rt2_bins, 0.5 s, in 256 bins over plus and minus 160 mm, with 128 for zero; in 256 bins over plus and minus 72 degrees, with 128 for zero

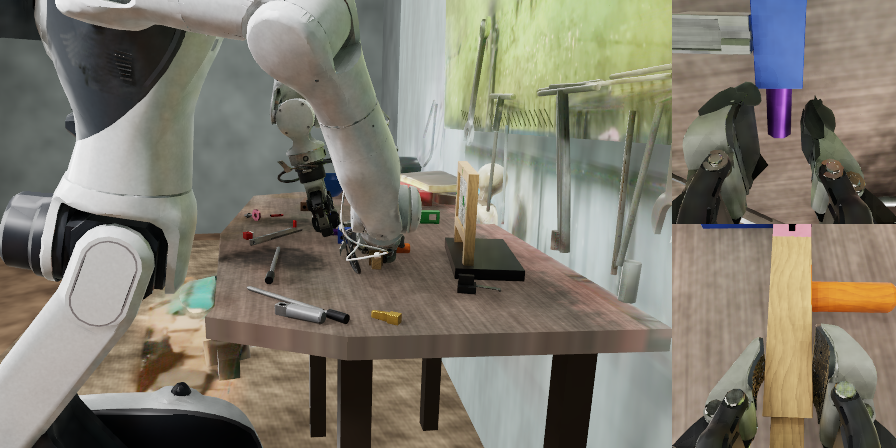R 405 -22 23, 10 86 -50, 99 -12 0, 28. L 324 117 29, 27 -4 -96, -11 -99 1, 22. Camera 214 -1083 336, 10 97 -24, 99 -11 0

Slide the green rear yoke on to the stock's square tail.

0 128 128 128 128 128 128 255 127 152 176 126 113 127 205
